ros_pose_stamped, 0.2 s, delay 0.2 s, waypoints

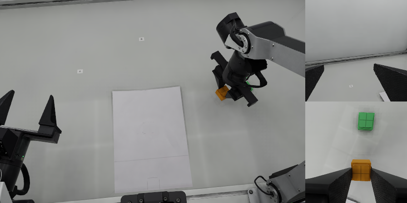R 293 -227 67, 0 0 -100, -91 -41 0, 31. L 252 250 212, 97 -22 -3, -23 -97 -2, 88. Camera 12 6 704, 39 -4 -92, -9 -100 0
right_pose: {position: {x: 0.2930, y: -0.2267, z: 0.0674}, orientation: {x: 0.841, y: -0.541, z: 0.001, w: 0.001}}
right_gripper: {position: 0.0309}
left_pose: {position: {x: 0.2524, y: 0.2504, z: 0.2123}, orientation: {x: 0.712, y: -0.090, z: 0.693, w: 0.070}}
left_gripper: {position: 0.0880}

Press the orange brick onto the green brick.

right_pose: {position: {x: 0.3214, y: -0.2941, z: 0.0647}, orientation: {x: 0.821, y: -0.571, z: 0.003, w: -0.002}}
right_gripper: {position: 0.0000}
left_pose: {position: {x: 0.2950, y: 0.1537, z: 0.1835}, orientation: {x: 0.721, y: -0.274, z: 0.604, w: 0.199}}
